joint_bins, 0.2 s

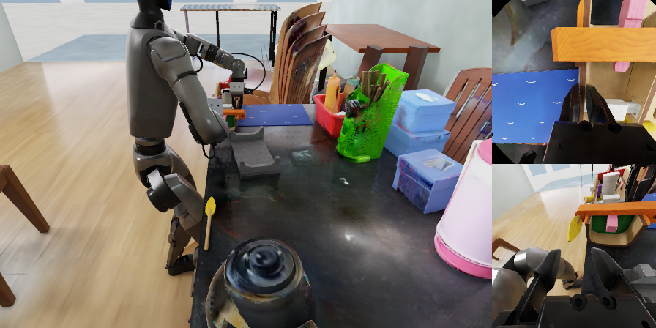R joints -25 -50 69 -17 33 0 16, 126 38 67, 6 94 -34, 97 -13 -19, 46. L joints -68 55 -77 21 -5 0 -65, 279 146 58, -9 -20 -98, -91 42 0, 8. Camera -124 -886 519, 33 78 -54, 92 -39 0

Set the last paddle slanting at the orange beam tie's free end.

120 125 131 128 107 125 132 145 128 128 128 128 128 128 128 0
